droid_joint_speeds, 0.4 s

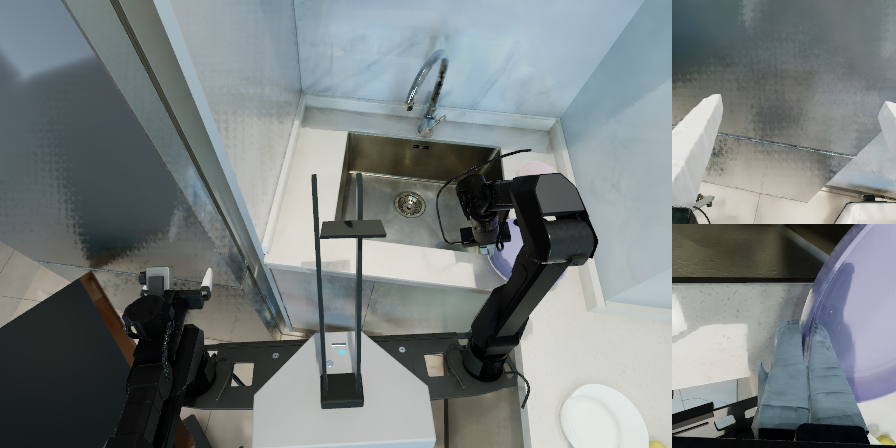R joints 3 80 -45 34 -22 7, 213 -392 50, -2 -37 -93, -7 -93 37, 4. L joints 3 1 -1 -1 -2 1, 145 335 140, 93 3 -36, 1 -100 -5, 101. Camera -176 23 904, 49 -3 -87, -5 -100 1

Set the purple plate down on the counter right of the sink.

[0.80, 0.56, -0.87, 0.56, -0.25, 0.49, 1.00, 0.00, 0.00, 0.00, 0.00, 0.00, 0.00, 0.00]
